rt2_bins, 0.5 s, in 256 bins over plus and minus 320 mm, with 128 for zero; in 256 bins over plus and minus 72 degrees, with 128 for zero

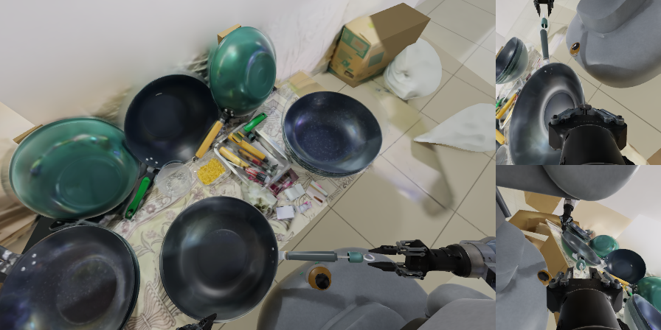R 131 -118 130, 53 83 -18, 72 -33 62, 35. L 221 290 73, 13 -65 -75, -70 48 -54, 3. Camera 271 168 746, 35 -22 -91, -51 -86 1

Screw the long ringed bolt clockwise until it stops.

0 129 130 128 128 128 128 165 128 128 128 128 128 128 255
